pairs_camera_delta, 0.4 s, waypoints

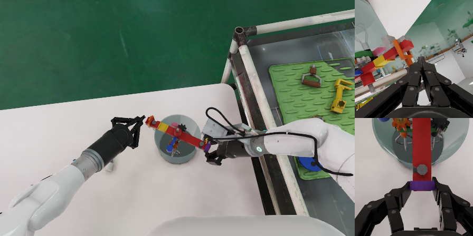R 102 99 941, -44 15 89, 44 -83 35, 32. L -116 1 938, 45 -47 76, -60 -79 -13, 0. Camera 1037, 0 -40 -92

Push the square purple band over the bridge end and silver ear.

R: position x=+0 y=+0 z=+0 grip=-32 | L: position x=+0 y=+0 z=+0
